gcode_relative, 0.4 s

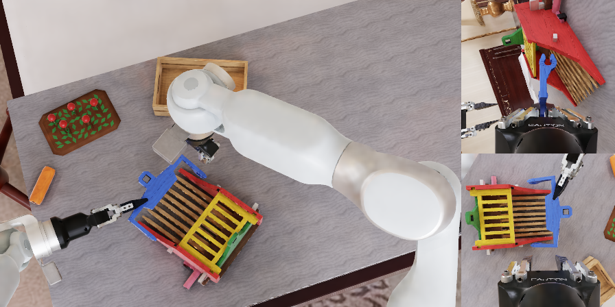R 571 -14 297, 7 6 -100, 80 59 9, 41. L 531 113 188, 18 -97 -17, 26 22 -94, 10. Camera 164 15 1458, 32 -8 -95, -25 -97 0

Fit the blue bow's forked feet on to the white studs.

T1 G91 G1 X6.2 Y-0.7 Z-12.4 A-0.2 B0.0 C-1.4 S42.1
T2 G91 G1 X0.7 Y0.1 Z-10.0 A0.0 B0.0 C0.0 S0.0
